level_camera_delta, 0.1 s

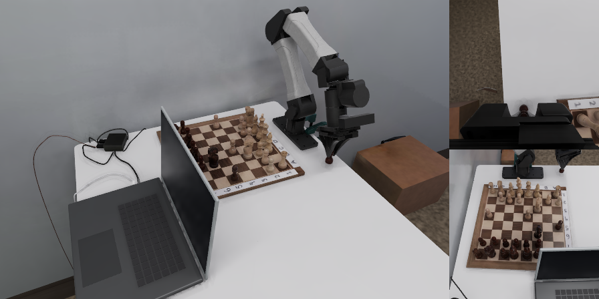R 326 597 736, 14 88 -45, -96 0 -30, 14. Camera 644, 0 62 78, 100 0 0

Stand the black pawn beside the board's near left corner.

R498505501499502501486
